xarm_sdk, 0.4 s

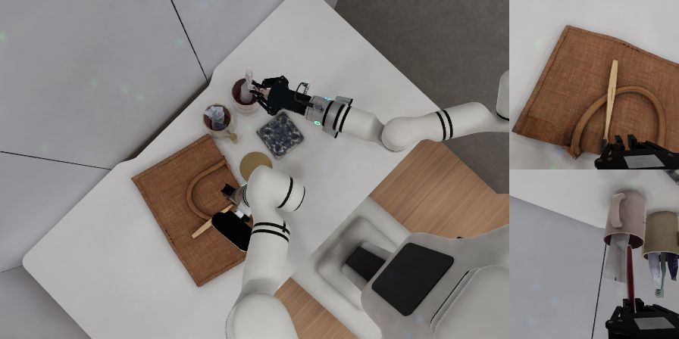R 530 -92 210, 90 30 -31, -37 90 -21, 12. L 395 143 96, 17 26 -95, 98 7 19, 13. Camera 369 82 916, 5 -5 -100, -73 -69 0
right.set_servo_cartesian([529.8, -91.7, 209.7, -146.0, 68.2, -125.5])
right.set_gripper_position(159)
left.set_servo_cartesian([394.9, 142.6, 95.8, 168.6, -14.3, 96.8])
left.set_gripper_position(185)

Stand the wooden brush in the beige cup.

right.set_servo_cartesian([540.8, -96.7, 205.9, -169.1, 77.1, -154.2])
right.set_gripper_position(0)
left.set_servo_cartesian([382.1, 142.0, 82.7, 174.3, -22.0, 84.7])
left.set_gripper_position(183)
